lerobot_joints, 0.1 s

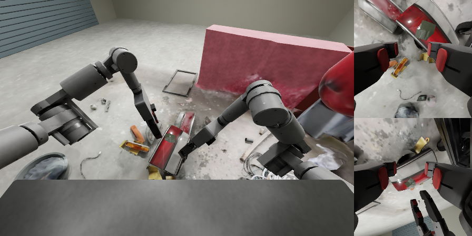R joints 151 -93 39 100 59 -109 39, 441 -68 369, 8 36 -93, -67 71 22, 106. L joints -154 -98 144 -59 -55 98 19, 576 127 362, -4 -20 -98, -96 -25 9, 105. Torso joints 56. Base. Camera 136 2 995, 64 0 -77, 0 -100 0
{"right_j1.pos": 150.8, "right_j2.pos": -93.0, "right_j3.pos": 39.0, "right_j4.pos": 100.3, "right_j5.pos": 58.7, "right_j6.pos": -109.2, "right_j7.pos": 39.2, "right_grip.pos": 100, "left_j1.pos": -154.4, "left_j2.pos": -97.7, "left_j3.pos": 144.2, "left_j4.pos": -58.7, "left_j5.pos": -54.9, "left_j6.pos": 97.8, "left_j7.pos": 18.8, "left_grip.pos": 99, "t1.pos": 55.7, "forward.pos": 0.0, "left.pos": 0.0, "turn_left.pos": 0.0}

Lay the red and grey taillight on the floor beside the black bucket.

{"right_j1.pos": 149.2, "right_j2.pos": -92.0, "right_j3.pos": 40.0, "right_j4.pos": 102.0, "right_j5.pos": 57.7, "right_j6.pos": -110.4, "right_j7.pos": 34.7, "right_grip.pos": 100, "left_j1.pos": -152.9, "left_j2.pos": -97.2, "left_j3.pos": 143.0, "left_j4.pos": -60.3, "left_j5.pos": -53.8, "left_j6.pos": 99.3, "left_j7.pos": 24.6, "left_grip.pos": 99, "t1.pos": 55.7, "forward.pos": -0.2, "left.pos": -0.1, "turn_left.pos": 0.0}
